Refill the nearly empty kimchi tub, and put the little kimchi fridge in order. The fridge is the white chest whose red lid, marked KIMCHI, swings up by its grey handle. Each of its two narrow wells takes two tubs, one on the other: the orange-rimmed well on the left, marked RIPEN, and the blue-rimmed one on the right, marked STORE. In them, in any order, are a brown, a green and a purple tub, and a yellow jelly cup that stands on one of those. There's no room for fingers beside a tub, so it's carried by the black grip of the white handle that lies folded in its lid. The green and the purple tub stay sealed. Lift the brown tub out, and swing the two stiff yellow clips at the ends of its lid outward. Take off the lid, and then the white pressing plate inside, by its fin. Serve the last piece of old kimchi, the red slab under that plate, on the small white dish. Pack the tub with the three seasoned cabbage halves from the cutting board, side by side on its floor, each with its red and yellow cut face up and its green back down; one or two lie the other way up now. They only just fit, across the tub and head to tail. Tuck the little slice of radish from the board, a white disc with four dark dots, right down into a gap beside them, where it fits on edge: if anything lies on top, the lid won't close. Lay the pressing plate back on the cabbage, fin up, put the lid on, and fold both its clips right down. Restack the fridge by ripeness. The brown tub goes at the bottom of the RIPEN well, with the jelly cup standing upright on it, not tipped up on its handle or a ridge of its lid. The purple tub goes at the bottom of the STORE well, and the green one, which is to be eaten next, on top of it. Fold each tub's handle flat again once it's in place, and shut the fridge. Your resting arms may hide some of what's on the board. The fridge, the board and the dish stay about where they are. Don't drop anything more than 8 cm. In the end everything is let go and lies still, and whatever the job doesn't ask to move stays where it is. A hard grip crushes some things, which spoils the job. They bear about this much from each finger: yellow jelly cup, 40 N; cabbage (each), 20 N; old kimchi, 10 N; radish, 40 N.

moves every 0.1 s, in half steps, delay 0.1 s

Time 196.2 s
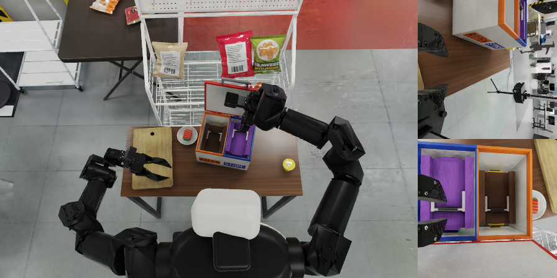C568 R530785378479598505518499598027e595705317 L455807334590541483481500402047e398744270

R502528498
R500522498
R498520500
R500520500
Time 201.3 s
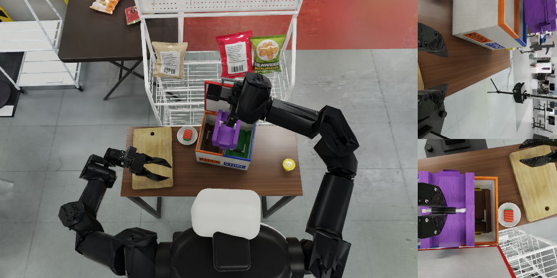C568 R513762372480598503519501598012e582689320 L455807334590541483481500402047e398744270

R460498511
R469496510
R475494509e472484501
R481494508e480480498
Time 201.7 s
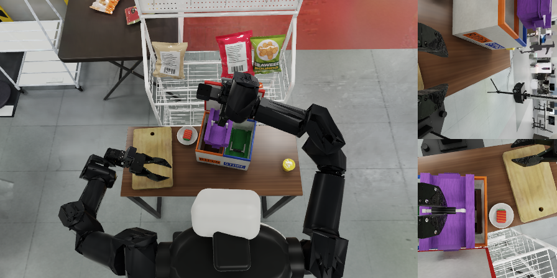C568 R506763373480598503519501598012e575689321 L455807334590541483481500402047e398744270

R488490513
R489492511
R485494506
R485494506
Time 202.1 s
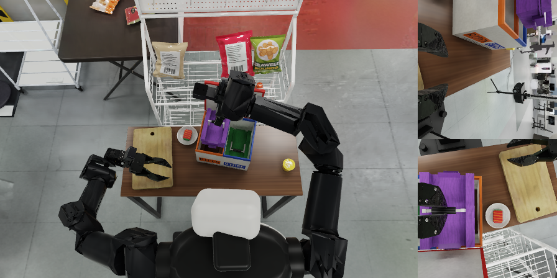C568 R503763374480598503519501598012e571687321 L455807334590541483481500402047e398744270

R485494506
R489494505
R496496503e492488497
R498496504e496488498
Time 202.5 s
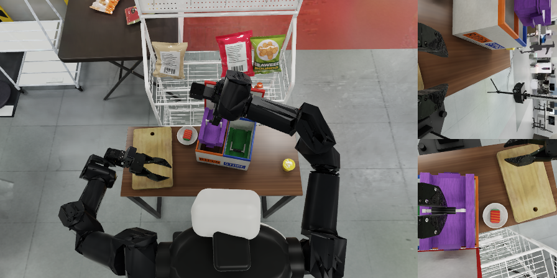C568 R501764374479598503519501598012e569687321 L455807334590541483481500402047e398744270

R501490508
R499490506
R499492506
R498492504
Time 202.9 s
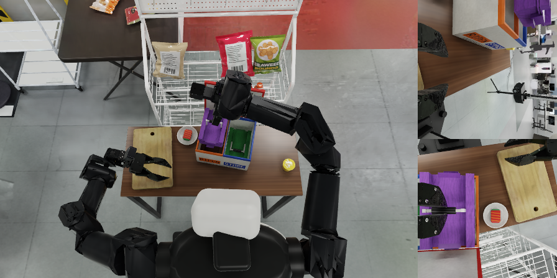C568 R501764374480598504520500598012e569686321 L455807334590541483481500402047e398744270

R498494502
hold
hold
hold
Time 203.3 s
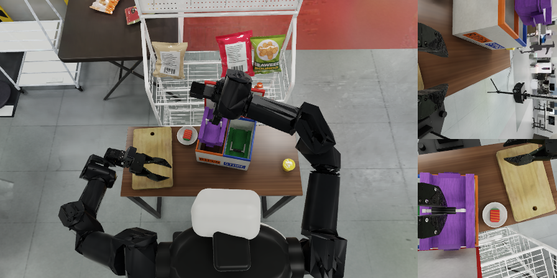C568 R501763374479598504520500598012e569686321 L455807334590541483481500402047e398744270

hold
hold
R502514500
R504528500500498498490
R504544498
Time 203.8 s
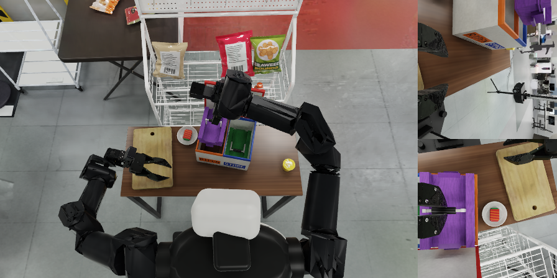C568 R501764375479598504519500598012e569687321 L455807334590541483481500402047e398744270

R506552499
R504556497
R504556497
R502552496
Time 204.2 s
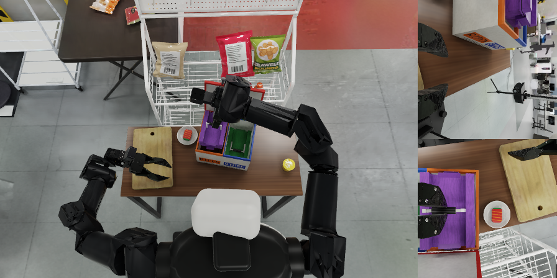C568 R501773375480598504519499598012e569692322 L455807334590541483481500402047e398744270

R502546498
R504536498
R504530498
R504526498
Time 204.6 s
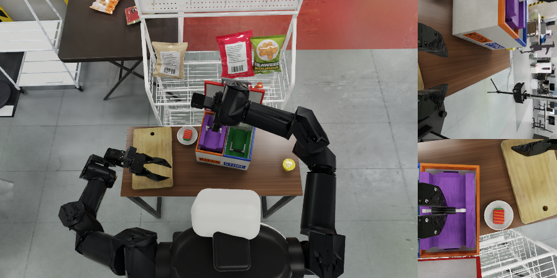C568 R501781375480598504519500598012e569696323 L455807334590541483481500402047e398744270

R504524500
R504522500
R504516498
R502516498
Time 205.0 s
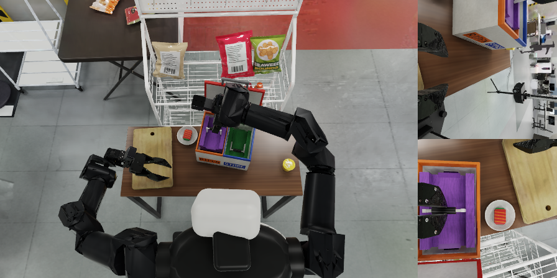C568 R501784375480598504519500598012e569699323 L455807334590541483481500402047e398744270

R502518498
R502520498
R504514498500500500517
R504510498500500500517
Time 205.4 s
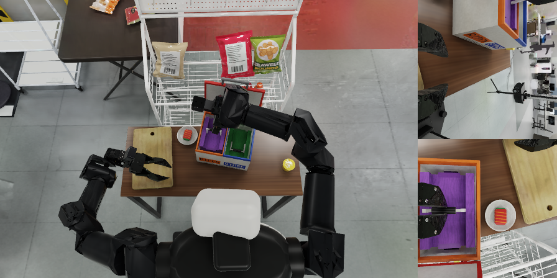C568 R501786375480598505519499598013e569700323 L455807334590541483481500402047e398744270

R503510494498500500514e498494500
R503510494496500498507e496494500
R510508501
R504508497
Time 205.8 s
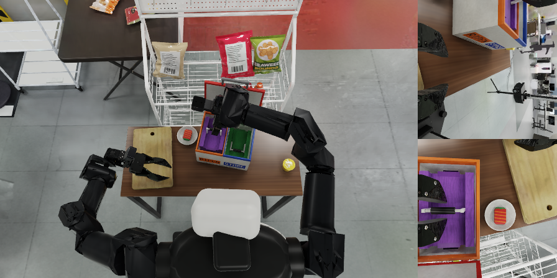C568 R501786375480598504519499598027e569699323 L455807334590541483481500402047e398744270

R500506496
R500504496
hold
hold
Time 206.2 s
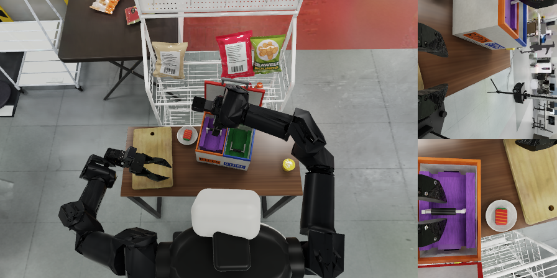C568 R501787375480598504519500598027e569699323 L455807334590541483481500402047e398744270

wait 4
R504462498
R508426497
R531440490503500494500
R553474476501500490500
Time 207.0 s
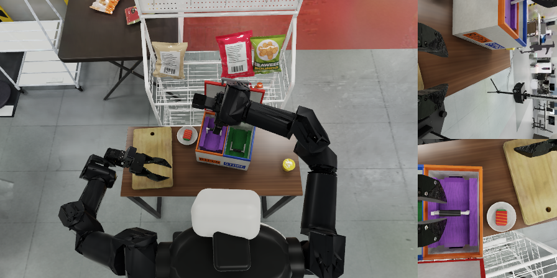C568 R503779374481598503519500598027e571695322 L455807334590541483481500402047e398744270

R550494472497500490500
R551500474499500490500
R558504469497498488500
R554506472497500490500
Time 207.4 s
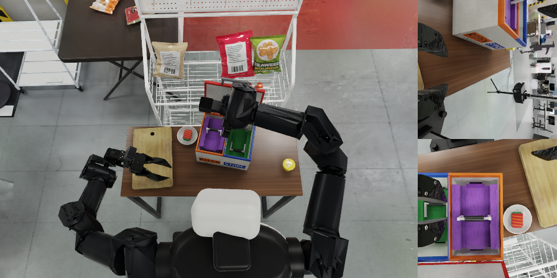C568 R514778368489599502519500598027e577691321 L455807334590541483481500402047e398744270

R541516479499500492500
R534526482499500492500e511488495
R530528482499500492500e504484497
R529518493501500492500
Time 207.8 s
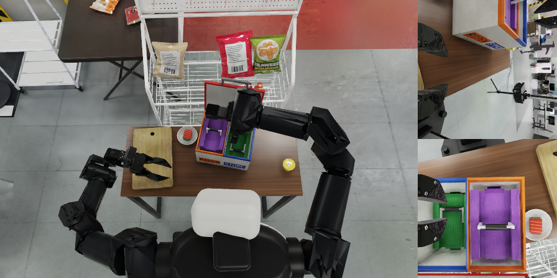C568 R522781363495600501519500598027e581690320 L455807334590541483481500402047e398744270

R519516492
R513512493498500498500
R511512493498500498500e496488498
R511512495500498496500e494484497
